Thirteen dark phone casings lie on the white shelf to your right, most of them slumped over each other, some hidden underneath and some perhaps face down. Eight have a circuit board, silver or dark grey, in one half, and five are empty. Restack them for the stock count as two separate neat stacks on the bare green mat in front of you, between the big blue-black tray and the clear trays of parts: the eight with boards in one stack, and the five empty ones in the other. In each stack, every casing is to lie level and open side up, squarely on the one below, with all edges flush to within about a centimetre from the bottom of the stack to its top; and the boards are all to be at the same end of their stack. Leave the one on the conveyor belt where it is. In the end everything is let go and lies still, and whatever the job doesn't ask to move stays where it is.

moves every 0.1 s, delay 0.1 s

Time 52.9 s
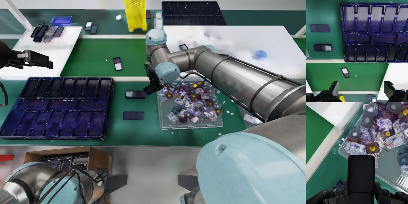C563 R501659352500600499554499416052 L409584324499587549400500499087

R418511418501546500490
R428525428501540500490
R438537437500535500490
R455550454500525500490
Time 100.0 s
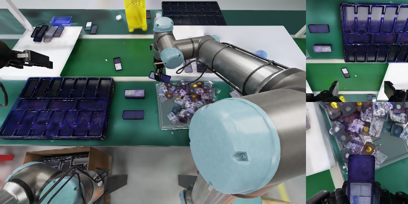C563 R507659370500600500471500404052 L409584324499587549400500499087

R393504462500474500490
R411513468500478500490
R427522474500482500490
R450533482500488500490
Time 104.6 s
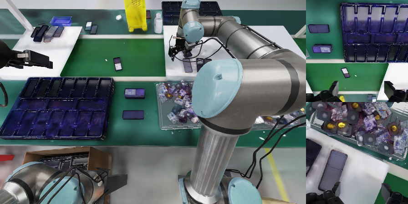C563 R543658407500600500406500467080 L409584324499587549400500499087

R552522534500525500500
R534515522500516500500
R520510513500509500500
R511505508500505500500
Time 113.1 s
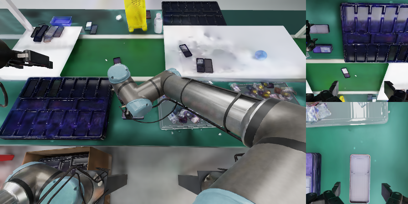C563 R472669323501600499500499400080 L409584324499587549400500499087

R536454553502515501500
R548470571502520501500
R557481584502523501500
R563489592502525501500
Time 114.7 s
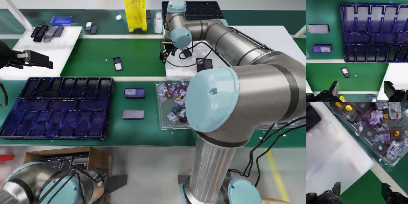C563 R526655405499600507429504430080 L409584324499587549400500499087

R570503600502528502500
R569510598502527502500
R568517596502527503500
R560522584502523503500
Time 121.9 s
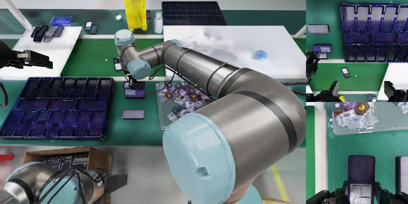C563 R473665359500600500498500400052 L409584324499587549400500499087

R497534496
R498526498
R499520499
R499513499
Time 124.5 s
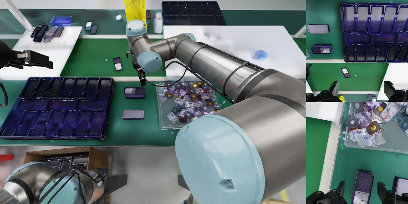C563 R489656363500600500521500402066 L409584324499587549400500499087

R612497536500462500500
R614498537500461500500
R615498537500461500500
R615499537500460500500
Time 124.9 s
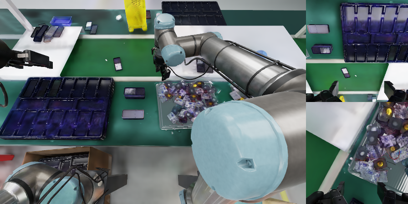C563 R515655372501600500550499414066 L409584324499587549400500499087

R616499536500460500500
R616499536500460501500
R616499536500461501500
R616501537500461501500
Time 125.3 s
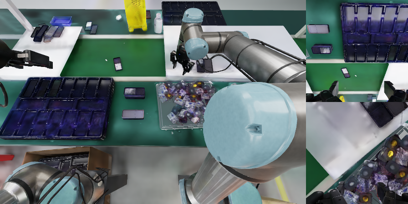C563 R542655381501600500576499435066 L409584324499587549400500499087

R616504537500461500500
R614511536500462500500
R611517535500462500500
R597522530500467500500
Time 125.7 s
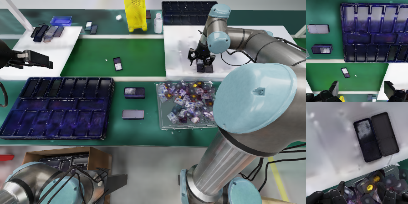C563 R569656390500600500593500463066 L409584324499587549400500499087

R583524526500472500500
R559519518500480500500
R540514512500487500500
R524509507500493500500
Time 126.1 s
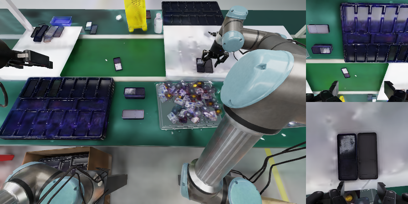C563 R590662396500600500599500487066 L409584324499587549400500499087

R513505504500497500500
R507502503
R504501502
R503500501
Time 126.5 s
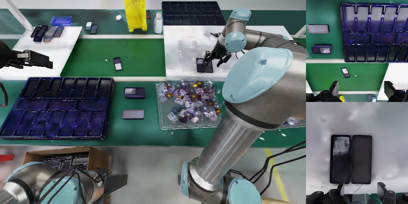C563 R593663397500600499600500491066 L409584324499587549400500499087

R502500501
R502499501
hold
hold
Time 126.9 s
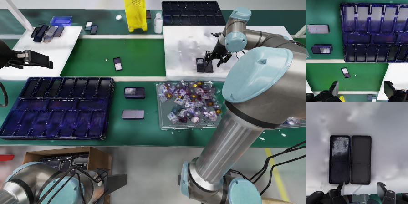C563 R594663398500600499600500491066 L409584324499587549400500499087

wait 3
R499503496
R499505493
R498514483
R498521475
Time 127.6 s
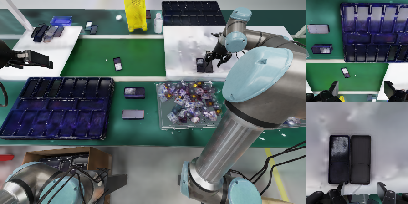C563 R594664397500600499600500491066 L409584324499587549400500499087

R498528475
R498532477
R499529484
R499525490
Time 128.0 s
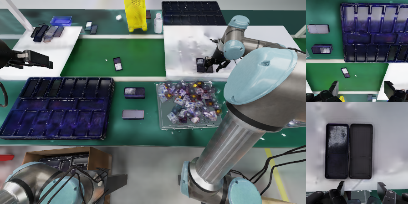C563 R594670392500600499600500491066 L409584324499587549400500499087

R500518496
R500513500
R500509508
R501505514
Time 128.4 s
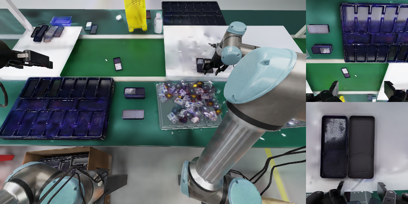C563 R594675390500600499600500491066 L409584324499587549400500499087

R501502521
R501501525
R501500522
R500500518
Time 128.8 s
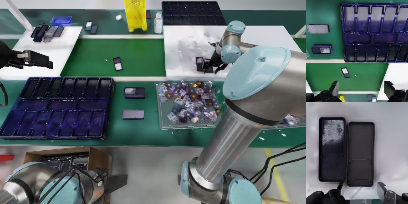C563 R594676395500600500600500491066 L409584324499587549400500499087

R500500511
R499500507
R499501503
R499501502
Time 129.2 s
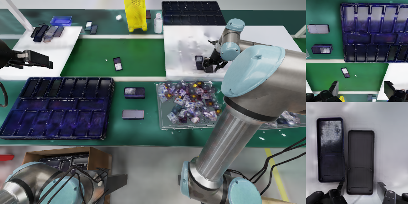C563 R595676398500600500600500491066 L409584324499587549400500499087

hold
hold
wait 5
R499500500500500500460
R498500500500500500460
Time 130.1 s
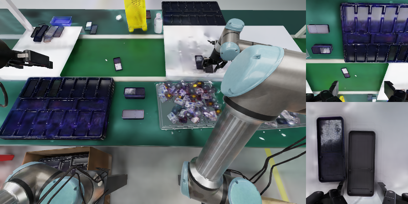C563 R594676398500600499600500491066 L409584324499587549400500499087

R498500500500500500460
hold
R499496500500500500460
R499492500500500500460
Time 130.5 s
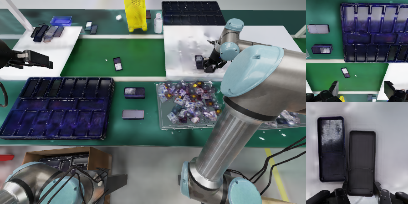C563 R594676398500600500600500491052 L409584324499587549400500499087

R500479499500500500460
R500465500
R497454498501501500490
R493448496501502500490
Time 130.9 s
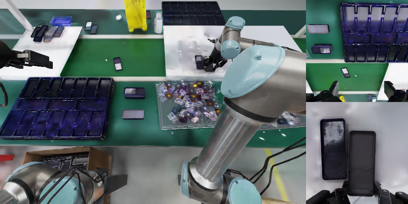C563 R594672398500600499600500491052 L409584324499587549400500499087

R477455486501507500490
R461464478500512500490
R440476466500519500490
R423486456500524500490
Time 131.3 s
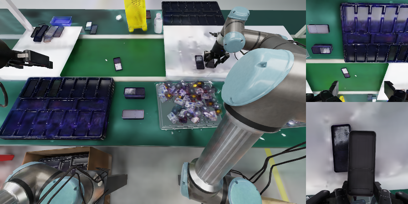C563 R589661396500600500599500486052 L409584324499587549400500499087

R411492448500528500490
R403496444500531500490
R400498442500532500490
R398499441500533500490
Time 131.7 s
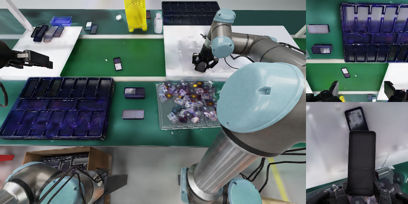C563 R569659385500600500594500465052 L409584324499587549400500499087

R397499440500533500490
R397499440500533500490
R396499439500533500490
R396499439500533500490
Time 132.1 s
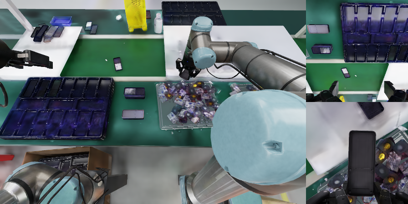C563 R544659371500600500580500440052 L409584324499587549400500499087

R396499439500533500490
R397500439500533500490
R397500440500533500490
R397500440500533500490
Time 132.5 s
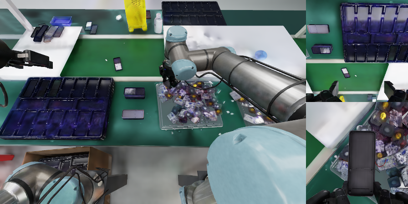C563 R518659356500600500561500421052 L409584324499587549400500499087

R397499440500533500490
R396499440500533500490
R396500440500533500490
R397501440500533500490
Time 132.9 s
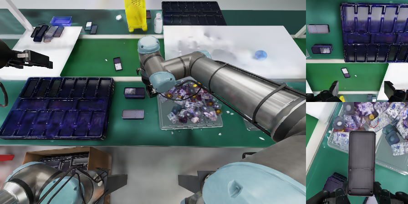C563 R493659342500600500537500407052 L409584324499587549400500499087

R405507444500531500490
R413513449500528500490
R432525460500522500490
R449536471500516500490
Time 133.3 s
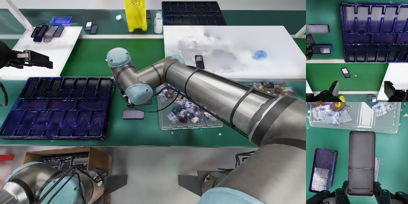C563 R470660329500600500512500401052 L409584324499587549400500499087

R468544482500510500490
R482550490500506500490
R492547494
R497543497
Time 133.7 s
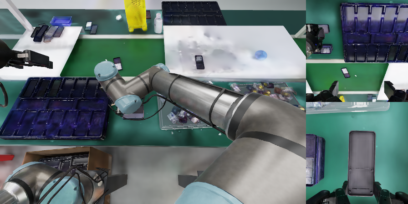C563 R460670323500600500501500400052 L409584324499587549400500499087

R499533498
R500525499
R500517499
R501511499
